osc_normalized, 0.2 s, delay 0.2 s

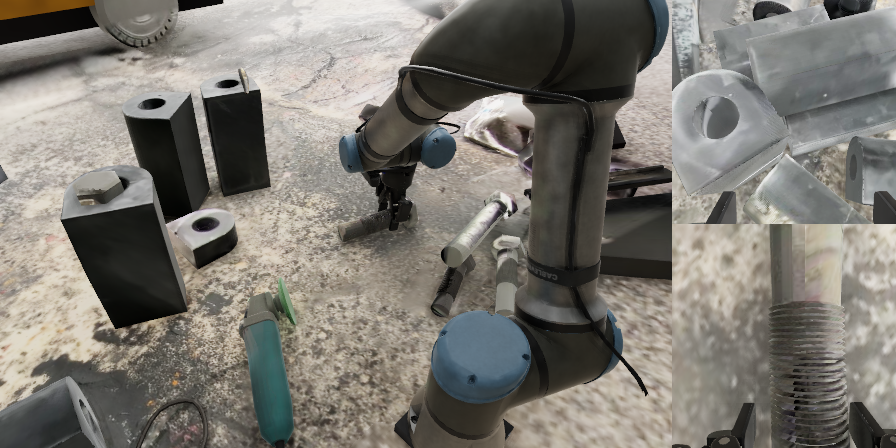R 421 -702 32, 5 11 -99, 92 -40 0, 63. L 368 455 415, 44 0 -90, 2 -100 1, 88. Camera -113 -16 713, 57 -54 -63, -69 -72 0

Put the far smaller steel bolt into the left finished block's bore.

[0.001, 0.001, -0.008, 0.000, 0.000, 0.000, -0.47, 0.000, 0.000, 0.000, 0.000, 0.000, 0.000, -1.00]
